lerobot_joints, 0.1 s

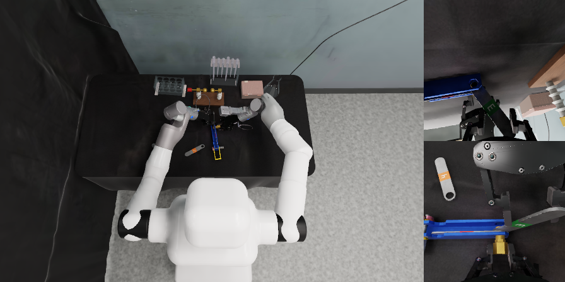R joints 76 18 -116 -38 60 -14 61, 502 -41 23, -11 70 -70, 99 16 0, 21. L joints -37 5 19 -74 -141 -24 77, 522 8 82, 22 -61 -76, 97 18 14, 39. Camera -6 10 1245, 33 -1 -94, 2 -100 1
{"right_j1.pos": 76.2, "right_j2.pos": 18.2, "right_j3.pos": -116.0, "right_j4.pos": -38.0, "right_j5.pos": 60.4, "right_j6.pos": -14.4, "right_j7.pos": 61.1, "right_grip.pos": 30, "left_j1.pos": -37.0, "left_j2.pos": 4.7, "left_j3.pos": 19.3, "left_j4.pos": -73.8, "left_j5.pos": -140.7, "left_j6.pos": -24.2, "left_j7.pos": 77.4, "left_grip.pos": 55}

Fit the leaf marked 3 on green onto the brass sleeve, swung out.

{"right_j1.pos": 76.2, "right_j2.pos": 18.2, "right_j3.pos": -116.0, "right_j4.pos": -38.0, "right_j5.pos": 60.4, "right_j6.pos": -14.4, "right_j7.pos": 61.1, "right_grip.pos": 0, "left_j1.pos": -37.7, "left_j2.pos": 4.3, "left_j3.pos": 18.8, "left_j4.pos": -71.0, "left_j5.pos": -140.7, "left_j6.pos": -22.8, "left_j7.pos": 76.2, "left_grip.pos": 67}
